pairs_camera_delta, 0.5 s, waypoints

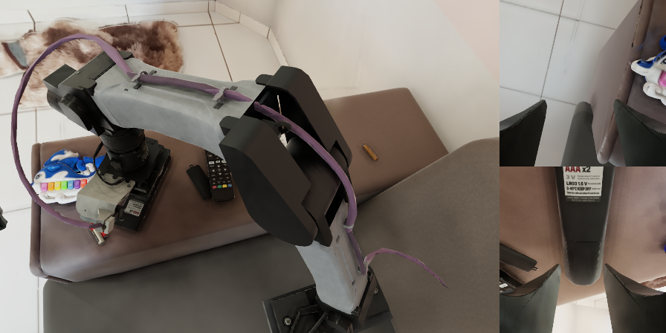R -196 5 571, -15 53 84, -96 -28 0, 43. L -438 80 465, -46 -27 84, 85 -40 34, 68. Camera 586, 16 -44 -89

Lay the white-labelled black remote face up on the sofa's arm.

R: position x=+43 y=-52 z=-112 rotation rx=-23.6 ry=-14.5 rz=+32.1 grip=+1 | L: position x=+114 y=-41 z=+11 rotation rx=+5.2 ry=+7.4 rz=+22.7 grip=-1
